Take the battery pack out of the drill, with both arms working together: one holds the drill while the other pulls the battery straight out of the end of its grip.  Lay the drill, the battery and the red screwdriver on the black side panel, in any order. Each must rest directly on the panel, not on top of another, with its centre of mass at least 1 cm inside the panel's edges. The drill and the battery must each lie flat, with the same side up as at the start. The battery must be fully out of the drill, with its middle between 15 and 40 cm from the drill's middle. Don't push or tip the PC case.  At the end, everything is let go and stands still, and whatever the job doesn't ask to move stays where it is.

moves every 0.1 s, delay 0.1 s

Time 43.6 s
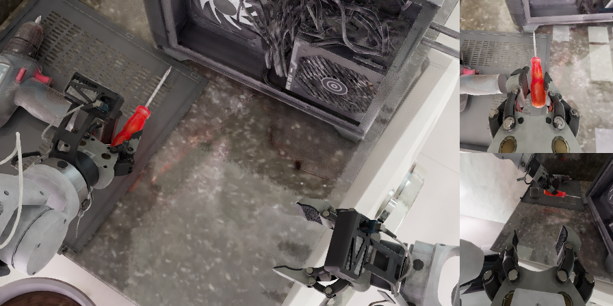C570 R514683289409526533534499594081e613678203 L459697334534559573590502457026e412588268

L504504504501483498490
L503505503501483499490
L504504504502483499490e497524511
L504505504501483498490e498526512
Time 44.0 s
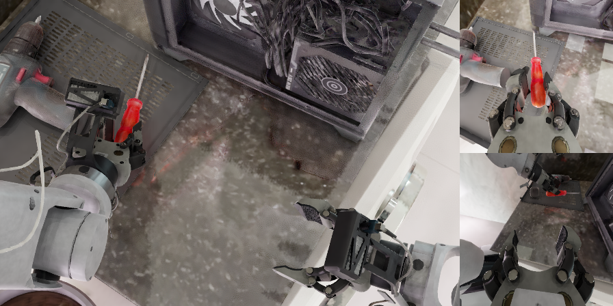C570 R514683289409526533534499594081e613678203 L457698337513556582598502482026e412594272

L502507509502484498490
L501508513504486499490
L501511513504488500490
L501511511504490500490
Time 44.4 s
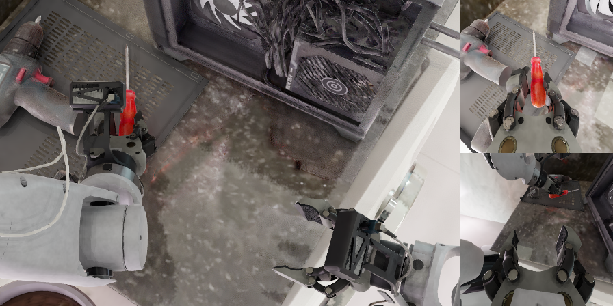C570 R514683289409526533534499594081e613678203 L456700341494552585600501506026e413604277

L501508507503493500490e517510509
L501508504501496500490e517504507
L501507504501497501490
L500507503501497501490
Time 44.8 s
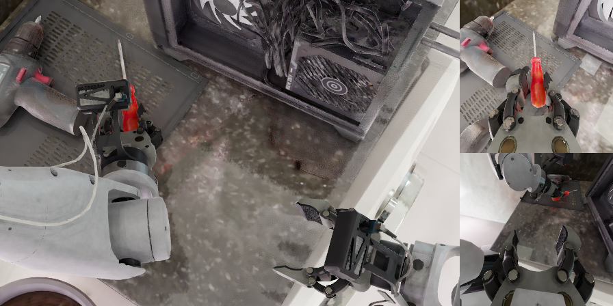C570 R514683289409526533534499594081e613678203 L456703344486549586599501516026e419609281

L502505501
L502505500
L501506500e510499503
L502506499e511499503
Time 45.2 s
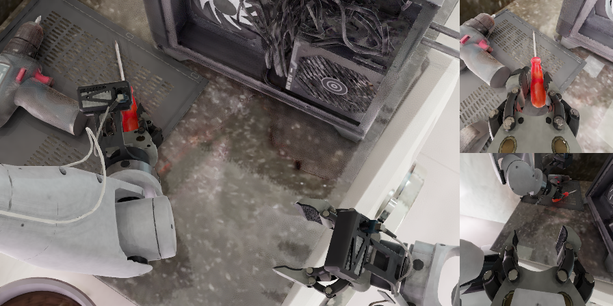C570 R514683289409526533534499594081e613678203 L456705344484548586598501518026e421611282

L501505500
L500503500
L500503499
hold
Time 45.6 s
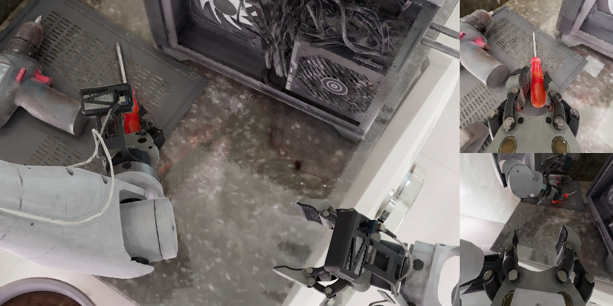C570 R514683289409526533534499594081e613678203 L456706344484548586598501518026e424611282

hold
hold
L501500499500500500526
L501499499500500500526
L501499499500500500521
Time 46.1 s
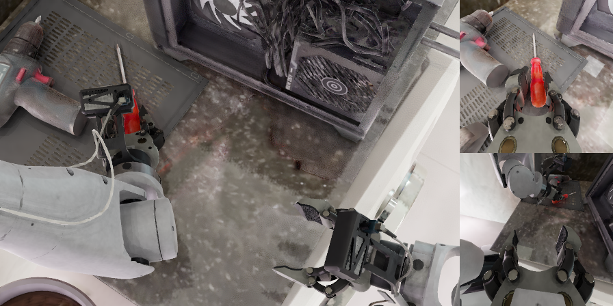C570 R514683289409526533534499594081e613678203 L456706344483548586598501518037e424611282

L501500500500500500505
L501487500
L501475499
L501463502496500498500
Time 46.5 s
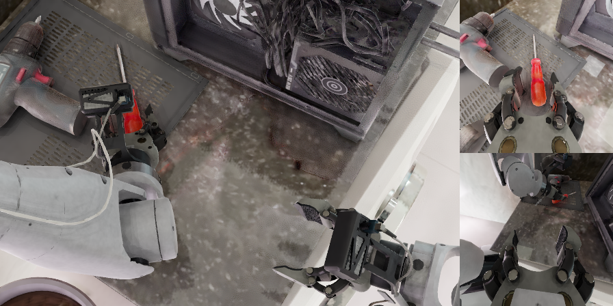C570 R514683289409526533534499594081e613678203 L456704344483548586598502518050e423608281

L501459504492501498500
L501450508491501497500e489449473
L500448509489500496500e493447468
L499464508495500498500
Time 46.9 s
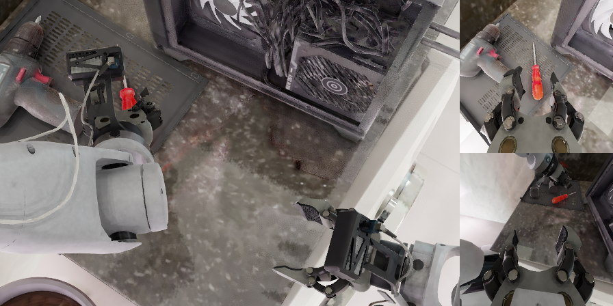C570 R514683289409526533534499594081e613678203 L456689344486561578599501517050e418594274

L498483506
L498500499
hold
hold
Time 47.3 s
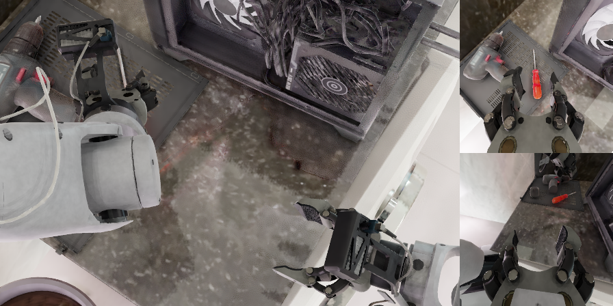C570 R514683289409526533534499594081e613678203 L456682346487562577599500517050e417587270

hold
hold
hold
hold
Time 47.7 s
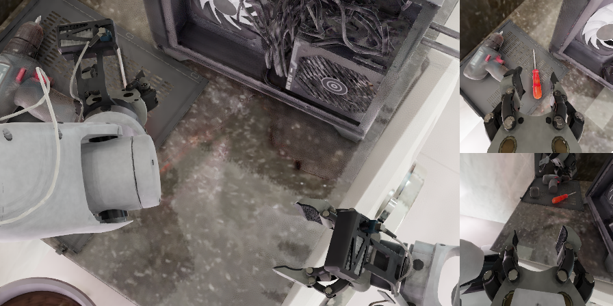C570 R514683289409526533534499594081e613678203 L456682346487562577599500517050e417587270

hold
hold
hold
hold
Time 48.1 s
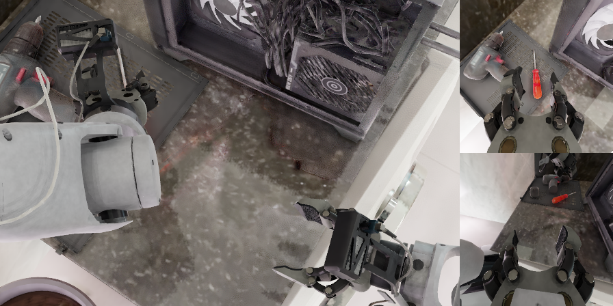C570 R514683289409526533534499594081e613678203 L456682346487562577599500517050e417587270

hold
hold
hold
hold
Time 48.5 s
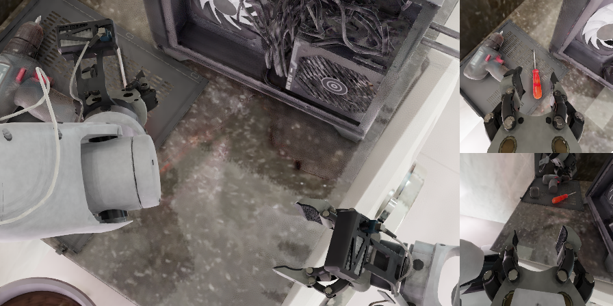C570 R514683289409526533534499594081e613678203 L456682346487562577599500517050e417587270

done
